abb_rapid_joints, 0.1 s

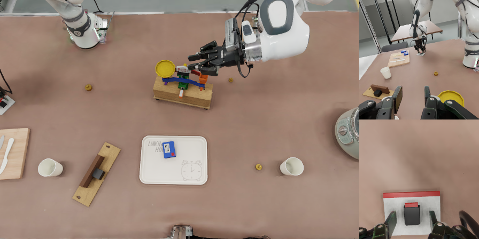R joints -22 27 -20 -126 18 150 71, 404 -907 21, 0 0 -100, -82 57 0, 51. L joints -35 -7 -2 -130 -92 131 128, 413 44 388, 0 -94 -34, -99 5 -16, 34. Camera 852 20 1050, -33 -2 -94, -1 100 -2
T_ROB_R: MoveAbsJ [-22.4,26.7,-20.1,-125.8,18.2,150.3,70.5], vmax, fine, tool0;
T_ROB_R: g_MoveTo 50.7;
T_ROB_L: MoveAbsJ [-34.6,-6.6,-1.9,-129.6,-91.8,130.8,128.2], vmax, fine, tool0;
T_ROB_L: g_MoveTo 34.1;

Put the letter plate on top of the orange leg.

T_ROB_R: MoveAbsJ [-22.6,27.5,-20.0,-125.1,18.3,150.3,70.5], vmax, fine, tool0;
T_ROB_R: g_MoveTo 51.3;
T_ROB_L: g_MoveTo 34.4;
